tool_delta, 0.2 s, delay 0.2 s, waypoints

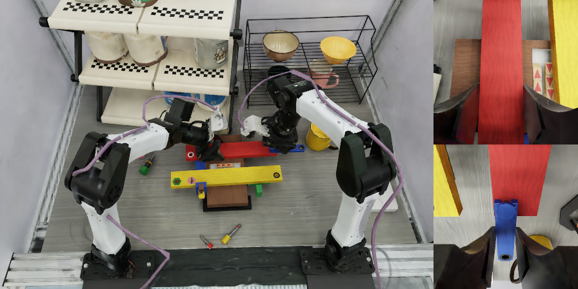R 194 850 521, -20 98 -1, -5 0 100, 24. L 4 862 521, 86 50 6, 7 0 -100, 50. Camera 953, -1 85 53, 100 1 0

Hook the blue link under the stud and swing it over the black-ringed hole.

R510500501500500499476 L488503503500497497458
